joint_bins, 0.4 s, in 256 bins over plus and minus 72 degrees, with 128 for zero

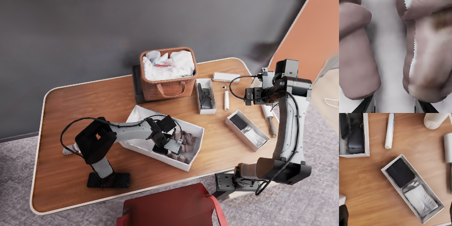R joints -12 77 98 -84 -7 -10, 275 -347 306, 46 3 -89, 1 -100 -2, 98. L joints -54 97 53 -35 17 55, 147 29 27, -12 -32 -94, -93 36 0, 39. Camera -183 7 956, 51 2 -86, 1 -100 -1

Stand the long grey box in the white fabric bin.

128 128 128 128 128 128 255 132 118 145 97 129 133 103
